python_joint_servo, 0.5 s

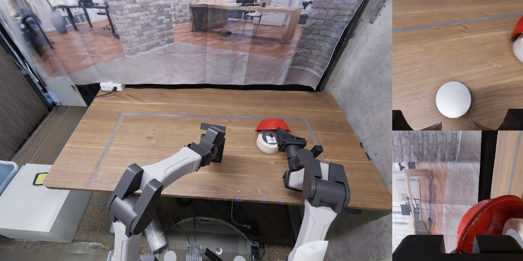R joints -14 132 61 79 -14 92, 563 -305 132, 99 0 13, 13 1 -99, 6. L joints -34 112 84 -15 -15 -17, 437 -13 94, 71 -19 -67, -22 -98 4, 44. Camera -59 23 824, 65 4 -75, 6 -100 -1
right.servo_j([-0.245, 2.299, 1.063, 1.373, -0.237, 1.609])
right.gripper.move(0.006)
left.servo_j([-0.600, 1.963, 1.460, -0.265, -0.254, -0.291])
left.gripper.move(0.044)

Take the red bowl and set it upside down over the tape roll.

right.servo_j([-0.243, 2.350, 1.049, 1.447, -0.260, 1.620])
right.gripper.move(0.000)
left.servo_j([-0.594, 2.009, 1.481, -0.323, -0.274, -0.288])
